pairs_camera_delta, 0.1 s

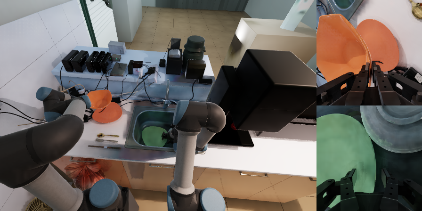R 66 301 1222, -35 50 79, 84 54 3, 46. L -502 4 1004, 36 23 90, -56 83 1, 5. Camera 973, 2 -67 -74

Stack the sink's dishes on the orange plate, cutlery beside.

R: position x=-4 y=+5 z=+6 rotation rx=+0.0 ry=+0.0 rz=-0.2 grip=+1 | L: position x=+0 y=+0 z=+0 grip=-5
